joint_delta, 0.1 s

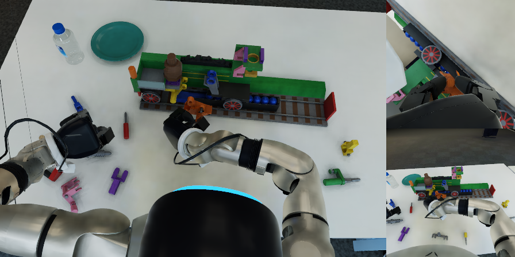R joints -61 -15 79 6 -93 -28 29, 335 45 60, 85 -34 -40, -4 72 -69, 14, tips -14 70 130, -14 92 128, -51 38 63. L joints -29 98 -84 -3 60 13 63, 257 298 84, 66 21 -72, 27 -96 -4, 25, tips 4 63 126, 5 95 132, 43 37 57. Camera -4 10 699, 44 6 -90, 14 -99 0

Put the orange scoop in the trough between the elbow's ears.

R485510502534477506473486 L500500500500500500500506t500499500i500500500
